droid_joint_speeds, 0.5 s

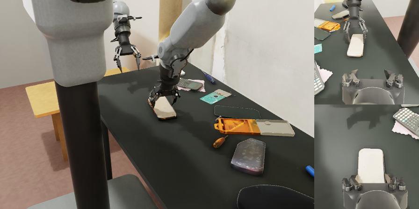R joints 28 68 -110 108 86 -16 12, 324 44 22, 8 42 -90, 99 -17 0, 77. L joints 62 -18 -5 -96 -19 -14 69, 281 264 101, -12 -71 -70, -99 17 0, 76. Camera -190 -913 637, 40 78 -49, 89 -46 0

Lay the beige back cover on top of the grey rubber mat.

[0.00, 0.00, 0.00, 0.00, 0.00, 0.00, 0.00, 0.01, 0.00, 0.00, 0.00, 0.00, 0.00, 0.00, 0.00, 0.15]
